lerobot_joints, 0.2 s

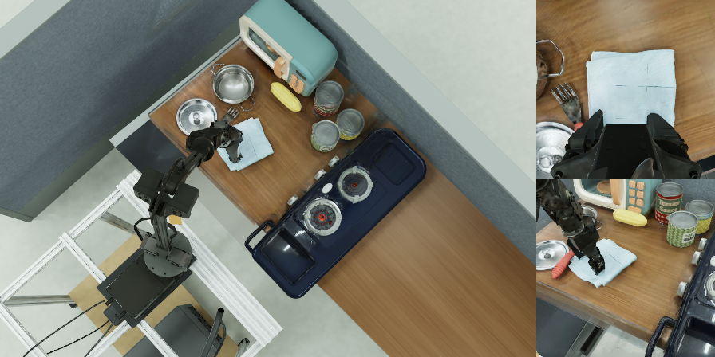R joints 21 11 39 -13 29 54, 274 90 20, 21 -8 -98, -37 -93 -1, 51. Camera 84 -199 1477, 13 12 -98, 71 -71 1
{"j1.pos": 21.2, "j2.pos": 11.0, "j3.pos": 39.3, "j4.pos": -12.8, "j5.pos": 28.7, "j6.pos": 54.4, "grip.pos": 100}

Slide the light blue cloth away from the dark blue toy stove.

{"j1.pos": 22.3, "j2.pos": 11.9, "j3.pos": 37.5, "j4.pos": -13.0, "j5.pos": 29.3, "j6.pos": 54.3, "grip.pos": 100}
